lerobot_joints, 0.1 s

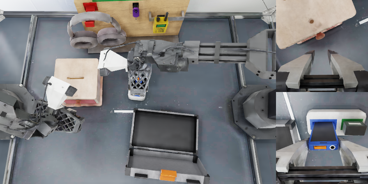R joints -13 23 -4 -1 70 -5, 91 -17 105, 0 1 -100, 100 -9 0, 52. L joints -23 -13 46 31 61 -106, -21 212 104, 38 -16 -91, -40 -91 -1, 26. Camera -163 -9 792, 30 -1 -96, 0 -100 1
{"right_j1.pos": -12.8, "right_j2.pos": 22.6, "right_j3.pos": -4.4, "right_j4.pos": -1.1, "right_j5.pos": 69.8, "right_j6.pos": -4.7, "right_grip.pos": 83, "left_j1.pos": -23.1, "left_j2.pos": -12.6, "left_j3.pos": 45.8, "left_j4.pos": 31.3, "left_j5.pos": 60.7, "left_j6.pos": -106.2, "left_grip.pos": 42}

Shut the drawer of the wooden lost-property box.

{"right_j1.pos": -12.8, "right_j2.pos": 23.2, "right_j3.pos": -4.0, "right_j4.pos": -1.1, "right_j5.pos": 70.1, "right_j6.pos": -5.0, "right_grip.pos": 58, "left_j1.pos": -25.0, "left_j2.pos": -13.7, "left_j3.pos": 44.2, "left_j4.pos": 30.3, "left_j5.pos": 63.0, "left_j6.pos": -106.0, "left_grip.pos": 64}
